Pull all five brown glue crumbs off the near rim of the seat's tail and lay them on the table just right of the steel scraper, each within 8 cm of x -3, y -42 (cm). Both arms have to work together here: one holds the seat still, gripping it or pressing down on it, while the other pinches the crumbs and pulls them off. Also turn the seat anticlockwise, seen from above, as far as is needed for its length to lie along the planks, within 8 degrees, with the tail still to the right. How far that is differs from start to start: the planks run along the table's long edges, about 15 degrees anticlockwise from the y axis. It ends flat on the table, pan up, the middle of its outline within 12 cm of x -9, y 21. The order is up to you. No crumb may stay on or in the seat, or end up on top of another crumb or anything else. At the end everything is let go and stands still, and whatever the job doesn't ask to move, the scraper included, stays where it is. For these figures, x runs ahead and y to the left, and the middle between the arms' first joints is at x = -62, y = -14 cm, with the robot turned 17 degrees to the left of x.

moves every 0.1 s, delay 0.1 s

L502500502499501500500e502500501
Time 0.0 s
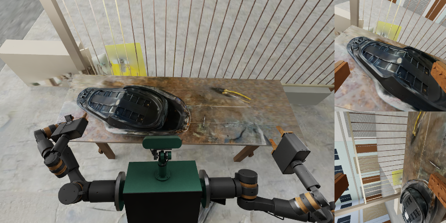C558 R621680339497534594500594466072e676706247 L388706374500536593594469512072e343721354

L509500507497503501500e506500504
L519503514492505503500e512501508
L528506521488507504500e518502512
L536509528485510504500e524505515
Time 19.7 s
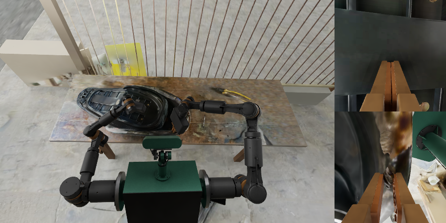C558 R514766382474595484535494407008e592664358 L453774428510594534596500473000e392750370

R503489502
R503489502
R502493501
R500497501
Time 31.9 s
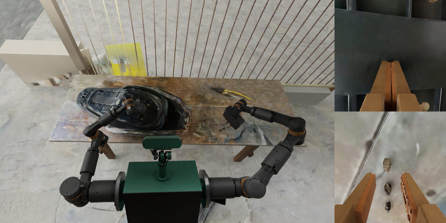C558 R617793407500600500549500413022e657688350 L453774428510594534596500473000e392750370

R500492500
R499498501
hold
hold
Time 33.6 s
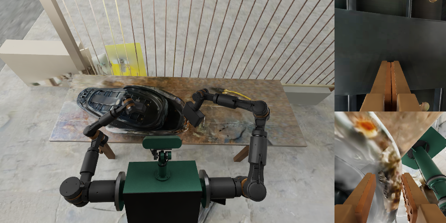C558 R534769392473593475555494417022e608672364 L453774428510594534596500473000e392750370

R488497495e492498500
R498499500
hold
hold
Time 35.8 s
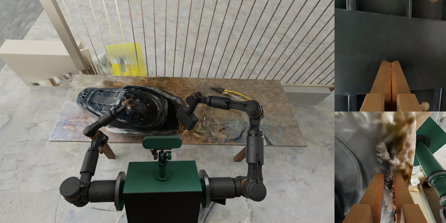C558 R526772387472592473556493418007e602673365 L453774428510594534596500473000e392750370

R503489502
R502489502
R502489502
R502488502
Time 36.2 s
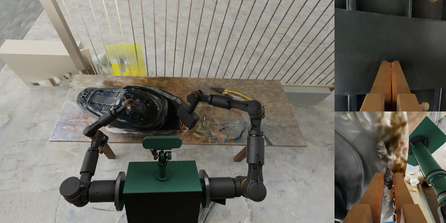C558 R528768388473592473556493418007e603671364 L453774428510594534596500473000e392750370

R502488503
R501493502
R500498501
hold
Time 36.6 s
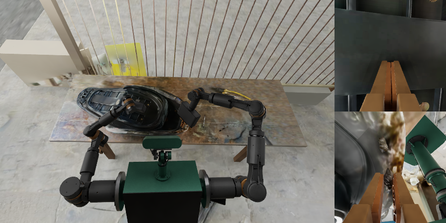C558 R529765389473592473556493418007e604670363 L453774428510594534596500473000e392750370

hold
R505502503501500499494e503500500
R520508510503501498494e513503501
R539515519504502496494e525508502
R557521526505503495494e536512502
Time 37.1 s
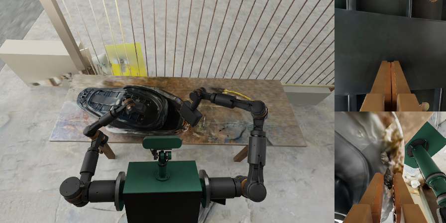C558 R534766393474594477556495417007e608671363 L453774428510594534596500473000e392750370

R571527529507503493494e544516500
R581530528507503492494e549519497
R584532523507503492494e551521494
R585532518507503491494e550521490
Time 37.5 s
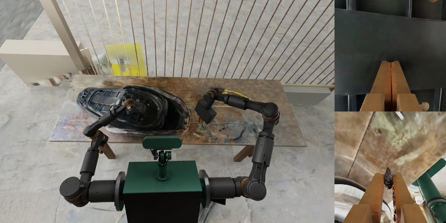C558 R565778406484598488552498415007e625678363 L453774428510594534596500473000e392750370

R582530512506503491494e547520487
R574527507505502493494e542519485
R561522503504501494494e535516485
R546516500503501495494e525512488
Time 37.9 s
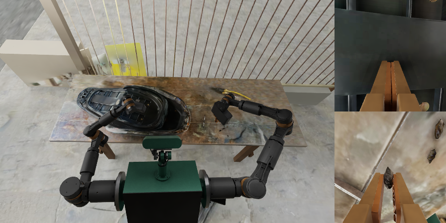C558 R597789412496600498550500413007e643685359 L453774428510594534596500473000e392750370

R527510499502501497494e515506492
R510504499e506502497
hold
hold
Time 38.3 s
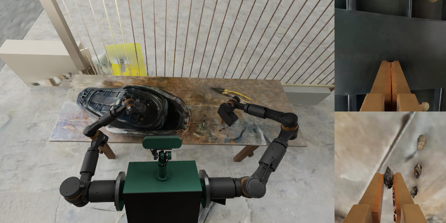C558 R607793412500600501549501413007e649688356 L453774428510594534596500473000e392750370

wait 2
R500506500
R500511500
R500508499
R500507500
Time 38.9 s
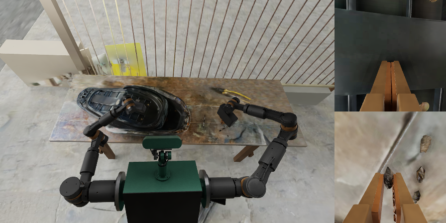C558 R607796412500600501549501413007e649689357 L453774428510594534596500473000e392750370

R500509500
R500507499
R501503500
R500502500500500500515
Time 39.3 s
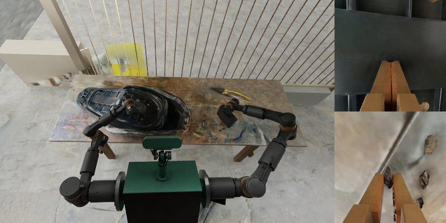C558 R607798412500600501549501413007e649690357 L453774428510594534596500473000e392750370

R500502500500500500515
R500495500500500500510
R500488500
R501486500
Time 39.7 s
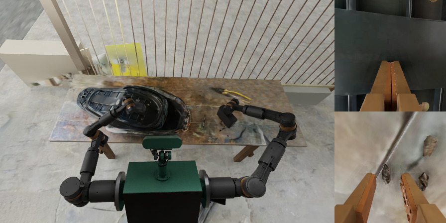C558 R607797412500600500549500413021e649690357 L453774428510594534596500473000e392750370

R500486501
R500486501
R500486500
R500492500
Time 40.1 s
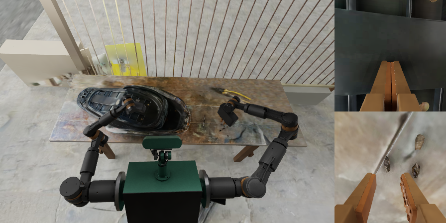C558 R607791412500600500549500413021e650688356 L453774428510594534596500473000e392750370

R500497501
hold
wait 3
R495499500499499500500e496499503
R481495501497497501500e486496509
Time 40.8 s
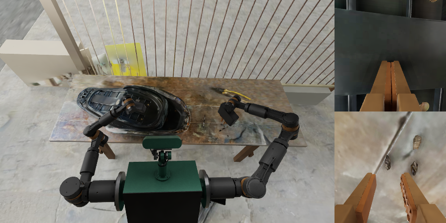C558 R607790412500600500549500413021e647686357 L453774428510594534596500473000e392750370

R463489501495495502500e472491516
R445482500493493504500e459487520
R430477496492491505500e448485521
R418474492491489506500e440484520
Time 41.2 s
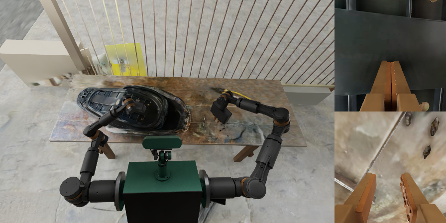C558 R589785411496599490556495418021e636683362 L453774428510594534596500473000e392750370

R410471486491487507500e435484516
R408470480492487508500e435485510
R413471475492488508500e439486504
R424475474493489508500e446489500
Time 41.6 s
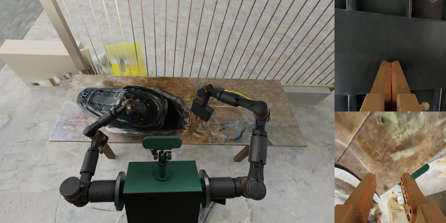C558 R552773402488596475571491430021e610677367 L453774428510594534596500473000e392750370

R441481477495491507500e459492498
R466488485498494504500e476495498
R487496495e491498499
R498499499
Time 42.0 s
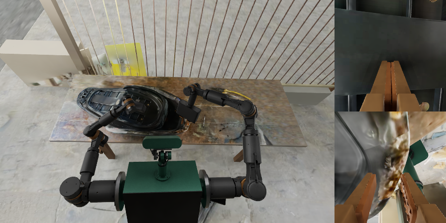C558 R532766394483593468579493439021e595674366 L453774428510594534596500473000e392750370

hold
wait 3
R499506500
R499512499
R499514498
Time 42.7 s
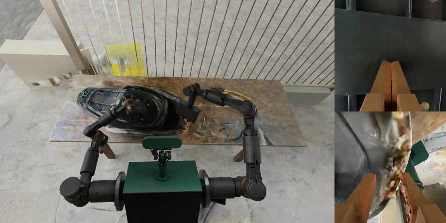C558 R531767393483593468579494439021e595674366 L453774428510594534596500473000e392750370

R499514497500501500500
R499511497
R499509497
R499508497
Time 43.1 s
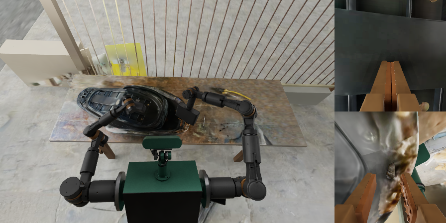C558 R530772392482593468579494439021e595676367 L453774428510594534596500473000e392750370

R500508497
R500505498
R499503499
R499502500500500500478
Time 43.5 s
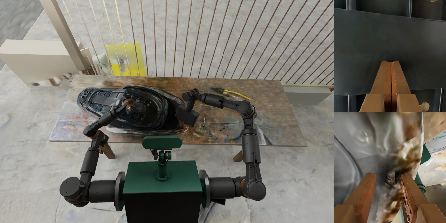C558 R530774391482593468579494439021e595676368 L453774428510594534596500473000e392750370

R500501500500500500478
R501500500499500500487
R500500500500500500494
R500501500500500500494
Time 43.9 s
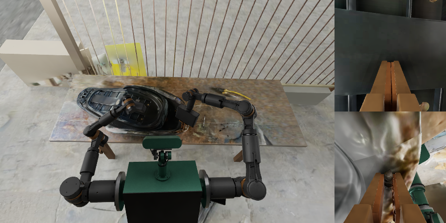C558 R531775391483593467579493439006e595677368 L453774428510594534596500473000e392750370

R500500500500500500494
R500498501
R501496502
R501491503
R501487503
R501486503
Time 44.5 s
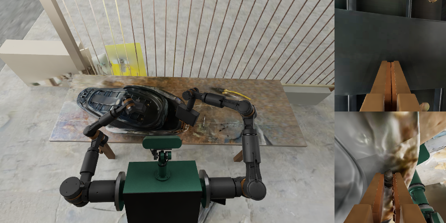C558 R531772392483593467578493438006e595676367 L453774428510594534596500473000e392750370

R502487503
R502487503
R501486503
R500492502
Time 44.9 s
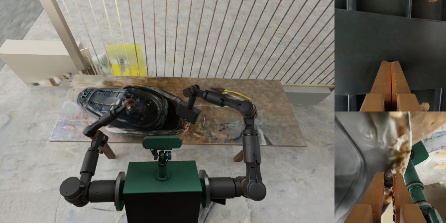C558 R531767393483593467579493439006e595675366 L453774428510594534596500473000e392750370

R500498501
hold
hold
R507502504501501499494e504501501
R525509514503504497494e517504502
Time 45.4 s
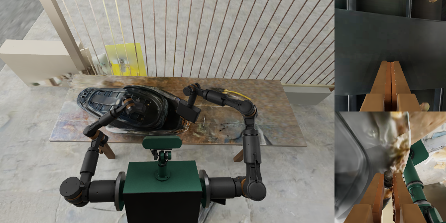C558 R532766394483593468578493438006e597674366 L453774428510594534596500473000e392750370

R550517525505507495494e533507503
R571524532506510494494e549511502
R587529533508513493494e560515498
R597532529509513492494e566517492
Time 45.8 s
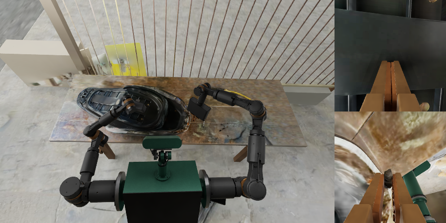C558 R555773406487597479570494429006e611677367 L453774428510594534596500473000e392750370

R600533521509512492494e566519487
R596532514508512493494e563519482
R587529506507511494494e557518479
R572524501507509496494e547515478
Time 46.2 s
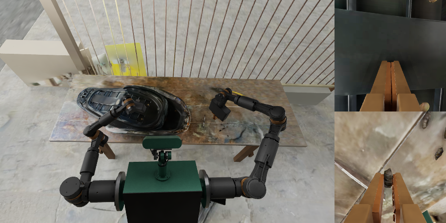C558 R595786416496600494556498417006e637684362 L453774428510594534596500473000e392750370

R554518497505506497494e535511481
R532510497502503498494e520507488
R512504498e508503496
R502501499
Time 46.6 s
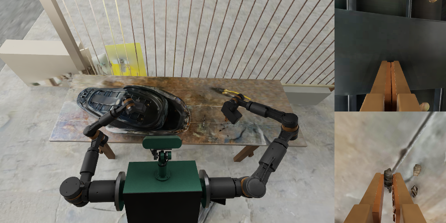C558 R614793416500600500550500413006e650689356 L453774428510594534596500473000e392750370

hold
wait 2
R500506500
R500511500
R500509500
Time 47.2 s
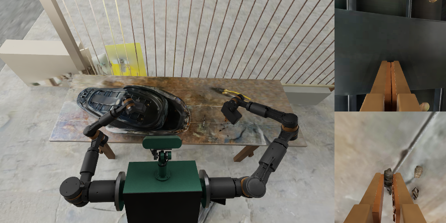C558 R614795417499600501550501413006e650690356 L453774428510594534596500473000e392750370

R501507500
R500508500
R500507500
R501504500
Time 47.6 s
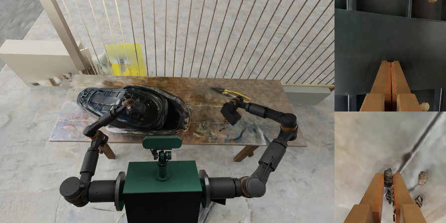C558 R614798417499600500550501413006e650691357 L453774428510594534596500473000e392750370

R500502500500500500516
R500501499500500500516
R500495499500501500510
R500489500
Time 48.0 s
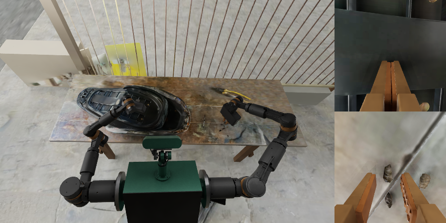C558 R615798416499600500549500413022e650691357 L453774428510594534596500473000e392750370

R500486501
R500486501
R500486500
R500486500
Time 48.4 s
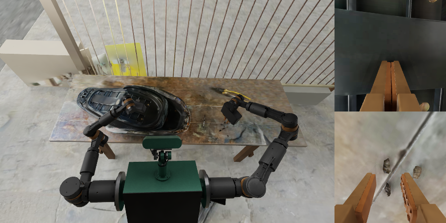C558 R615793416500600500549500413021e650689356 L453774428510594534596500473000e392750370

R500491501
R500498501
hold
hold
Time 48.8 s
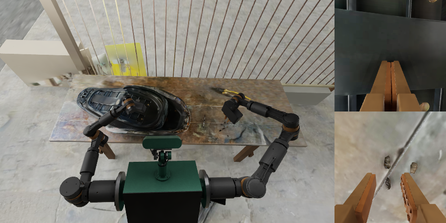C558 R615791416500600500549500413021e650688355 L453774428510594534596500473000e392750370

R492496501501500501500e497497501
R470488505503502503500e489491503
R441477508504504507500e478483507
R415466506505505510500e467476509
R396457500505507512500e458468507
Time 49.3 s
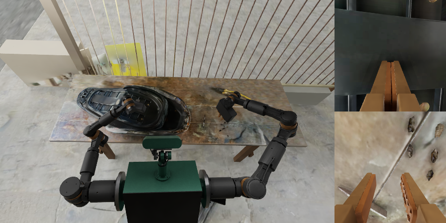C558 R592782418490599505543509410021e641681357 L453774428510594534596500473000e392750370

R384452488503508513500e449463503
R380451474501508513500e443460498
R383455460499509512500e439459490
R392463448497510510500e437460483
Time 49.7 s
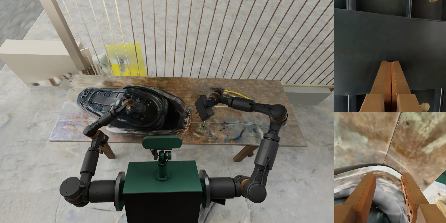C558 R542762406471595509526517405021e619666355 L453774428510594534596500473000e392750370

R404473440496510507500e437463477
R419482439495510505500e441469474
R436491442495509504500e447475473
R452498451495508502500e456482474
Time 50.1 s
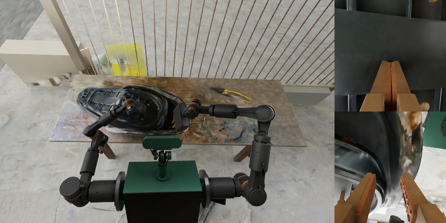C558 R507753380463592507508511401021e597653346 L453774428510594534596500473000e392750370

R468503463496507500500e466488480
R483503478498504500500e480493487
R494501491e493497494
hold
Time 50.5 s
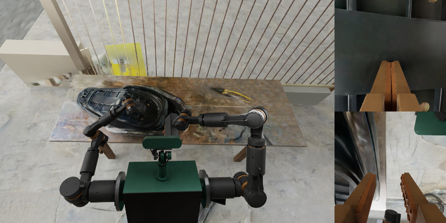C558 R499754369463593505502506400021e586649339 L453774428510594534596500473000e392750370

hold
hold
hold
R500503501500500500478 L499496499498500501500
R500506501500500500478 L499490499497500501500
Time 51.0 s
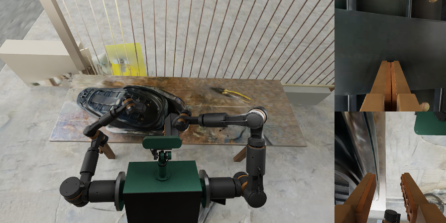C558 R498754369463593505502506400017e586649339 L453774428509594533596500473000e392750370

R501507500500500500487 L496490497497500501500
R501507500 L492494494497500501500
R500507500 L490498492
R500508500 L490499491498500501500
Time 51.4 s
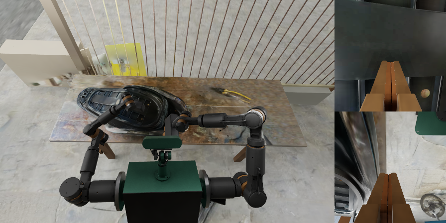C558 R499756370463593506501507400000e585649339 L450772425508596528596500473000e392747371

R501508500 L490499492497500501500
R501507500 L490500492496500501500
R500507501 L489500492497500501500
R500507501 L489499492497500501500
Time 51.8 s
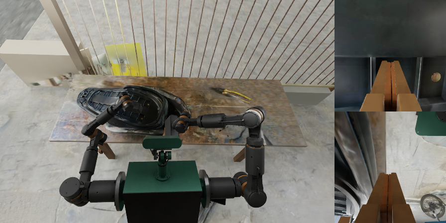C558 R499760370463593506501507400000e584650340 L445772421506597523596500473000e389747370

R500507500 L489499491497500501500
R501508500 L490500491497499501500
R501508500 L490500492497499500500
R500507500 L490500492497500500500
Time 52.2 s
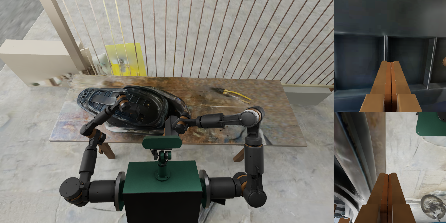C558 R499763370463593506501507400000e583651341 L442771418505598519596500473000e387747370

R500507500 L489500492497500501500
R501507501 L489500491497500501500
R501507501 L489500491497500501500
R501508501 L490500492497500501500
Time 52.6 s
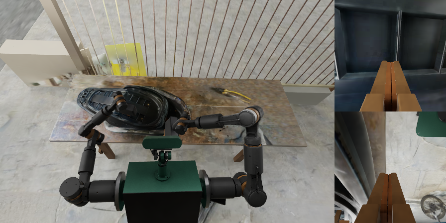C558 R499765370463593506501507400000e582652342 L437771414504599515596500473000e385748369

R501507501 L490499492497500501500
R501507502 L490499491497500501500
R501506503 L490500491497500501500
R502506503 L489500492497500501500
